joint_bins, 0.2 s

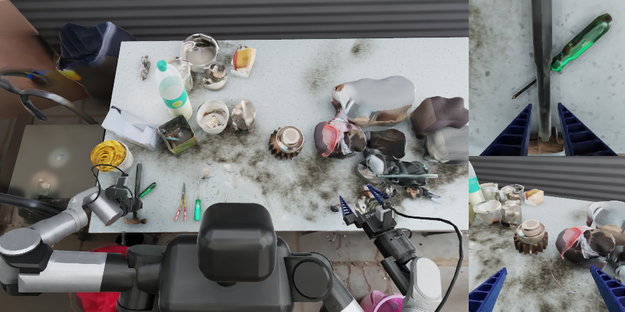R joints 75 -51 -52 -124 11 -42 -10, 242 -427 258, 90 34 -27, 36 -93 2, 103. L joints -27 114 -59 -130 72 37 44, 233 405 35, 20 0 -98, 3 -100 0, 34. Camera 52 -25 1171, 33 1 -94, 0 -100 -1

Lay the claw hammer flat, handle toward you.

128 128 128 128 128 128 128 255 130 121 126 132 120 128 124 81
